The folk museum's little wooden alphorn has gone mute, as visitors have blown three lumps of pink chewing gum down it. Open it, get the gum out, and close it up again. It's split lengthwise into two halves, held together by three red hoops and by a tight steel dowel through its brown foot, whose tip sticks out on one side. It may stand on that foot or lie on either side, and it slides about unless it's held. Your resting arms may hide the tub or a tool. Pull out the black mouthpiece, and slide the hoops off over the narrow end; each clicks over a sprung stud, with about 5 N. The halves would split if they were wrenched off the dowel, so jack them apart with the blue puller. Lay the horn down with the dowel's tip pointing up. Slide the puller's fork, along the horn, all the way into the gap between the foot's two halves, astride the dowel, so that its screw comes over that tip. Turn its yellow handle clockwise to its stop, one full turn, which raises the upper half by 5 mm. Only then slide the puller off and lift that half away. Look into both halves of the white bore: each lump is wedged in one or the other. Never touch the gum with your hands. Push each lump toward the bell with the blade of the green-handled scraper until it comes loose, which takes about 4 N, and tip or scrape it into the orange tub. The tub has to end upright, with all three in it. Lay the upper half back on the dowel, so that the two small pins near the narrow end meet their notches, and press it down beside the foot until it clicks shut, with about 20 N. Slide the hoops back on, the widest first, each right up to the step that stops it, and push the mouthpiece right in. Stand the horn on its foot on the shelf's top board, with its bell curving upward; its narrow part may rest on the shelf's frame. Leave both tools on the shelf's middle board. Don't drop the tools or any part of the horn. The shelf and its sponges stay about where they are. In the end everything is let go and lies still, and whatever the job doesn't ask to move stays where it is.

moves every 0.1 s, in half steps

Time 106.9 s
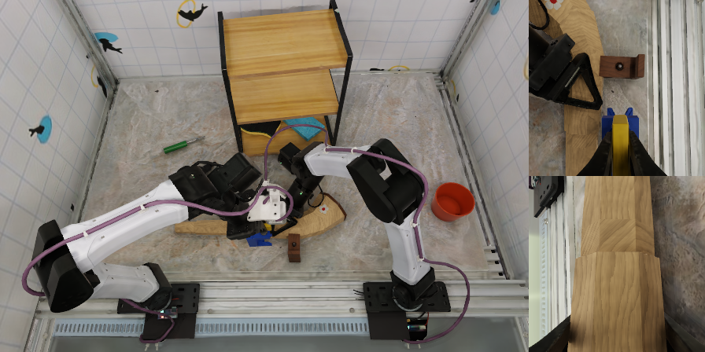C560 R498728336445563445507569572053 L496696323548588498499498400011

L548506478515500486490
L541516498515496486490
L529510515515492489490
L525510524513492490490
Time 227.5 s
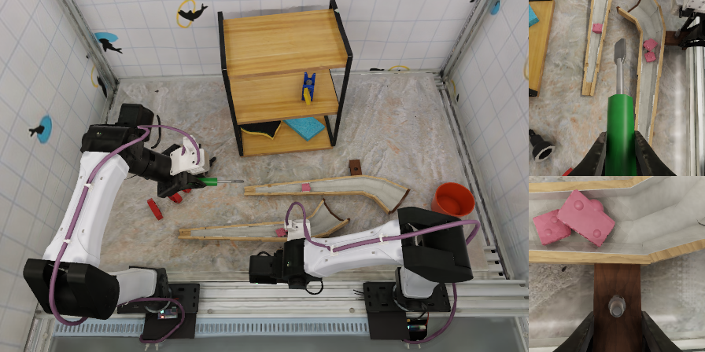C560 R516724318507589545600492499030 L461676346564576512514504401018

R561366539518510497490 L495452496497486492490
R573366547523512498490 L500480494493492496490
R567392547524510494490 L502498494491494498490
R577404548524512494490 L503502497493494499490
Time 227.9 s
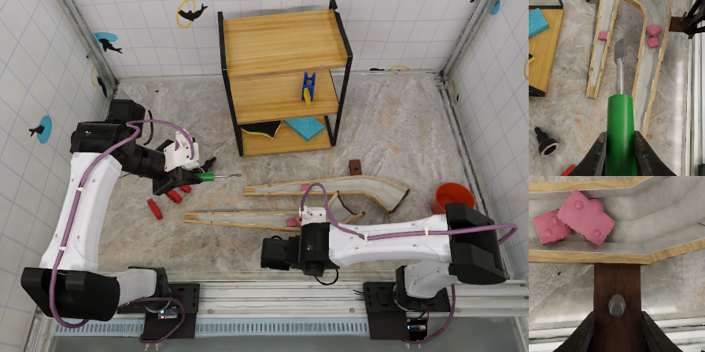C560 R522712319507590542600495494030 L460672345566574514517504401018

R583410550525512495490 L503500500494496498490
R579416549524512497490 L502500501496496499490
R590422551525512498490
R602432553524514494490
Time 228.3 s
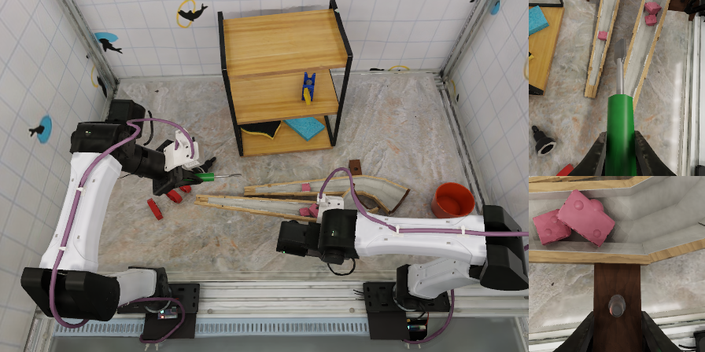C560 R530704323505591542599501487030 L460672345566574514518502402018

R593444548523512491490
R602454548522512490490
R606464546522510487490
R604468544522510487490
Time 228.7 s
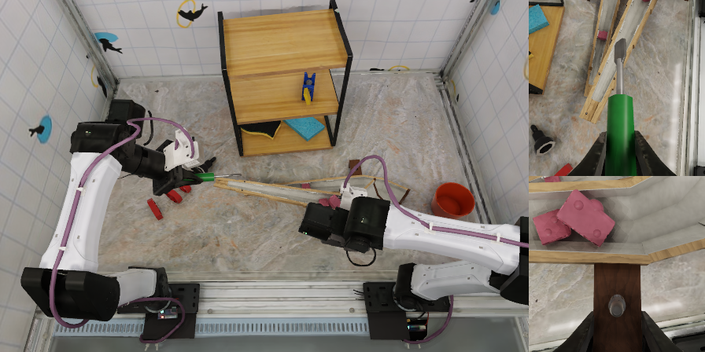C560 R541702326506591541598503480030 L460672345566574514519501402018

R607466544520510489490
R607468544520510489490
R592472540520508489490
R589472537519508487490
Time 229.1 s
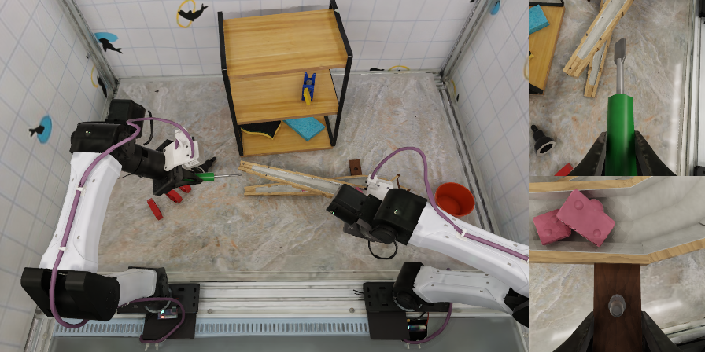C560 R553701330506591541596505474030 L460671345566574514519501402018

R588474536519506487490
R576476534519508487490
R573474531519508487490
R563474531518506489490
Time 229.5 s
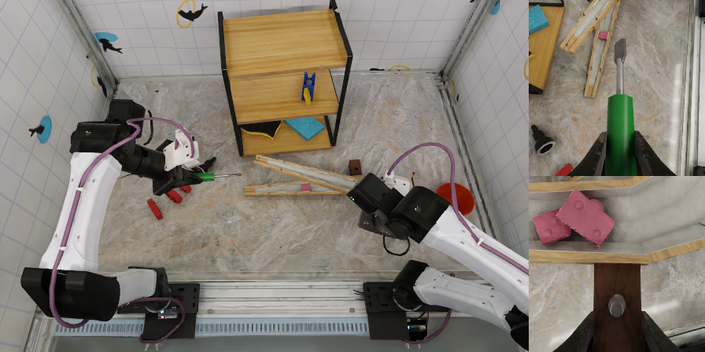C560 R561701332508591540595505470030 L460671345566574514519501402018

R565476532519508490490
R556474530521508491490
R546472529522506490490
R541472530522508490490
